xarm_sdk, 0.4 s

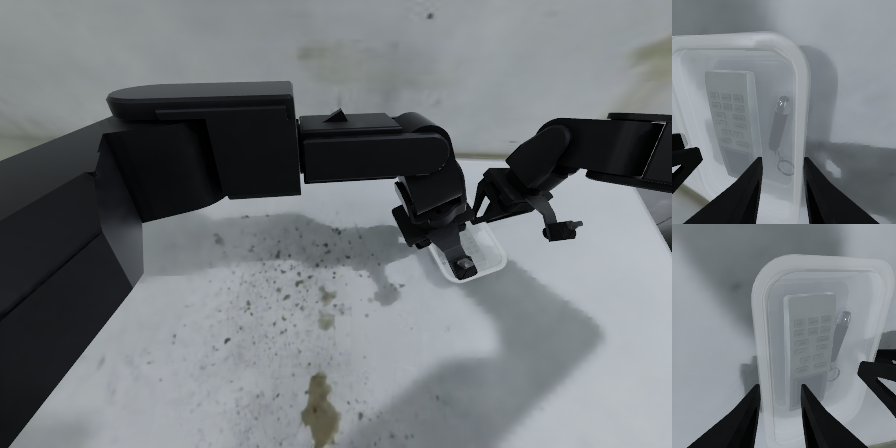R 497 -235 51, -12 30 -95, -28 90 32, 31. L 463 -144 47, 9 -32 -94, -29 90 -33, 31. Base. Camera 220 27 500, 50 -1 -86, 0 -100 1
right.set_servo_cartesian([497.1, -235.1, 50.9, 161.1, -1.2, -162.1])
right.set_gripper_position(262)
left.set_servo_cartesian([462.9, -143.9, 47.3, -160.6, -1.0, -162.3])
left.set_gripper_position(263)
base.move(0.0, 0.0, 0.0)

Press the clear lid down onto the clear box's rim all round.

right.set_servo_cartesian([496.5, -230.2, 43.1, 161.0, -2.0, -161.4])
right.set_gripper_position(253)
left.set_servo_cartesian([462.5, -146.3, 47.6, -160.3, -1.5, -162.0])
left.set_gripper_position(253)
